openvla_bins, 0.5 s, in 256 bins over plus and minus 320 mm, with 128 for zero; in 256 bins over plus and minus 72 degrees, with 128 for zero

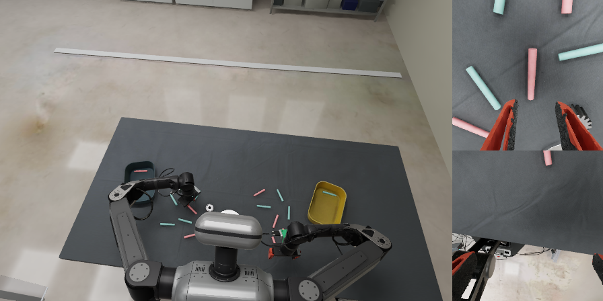R 240 462 1158, -9 66 74, 100 4 8, 97. L -177 264 1358, -3 55 84, 69 -60 41, 31. Camera 1363, 2 -56 -83

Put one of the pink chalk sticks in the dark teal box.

128 128 128 128 128 128 255 128 136 137 128 128 128 78
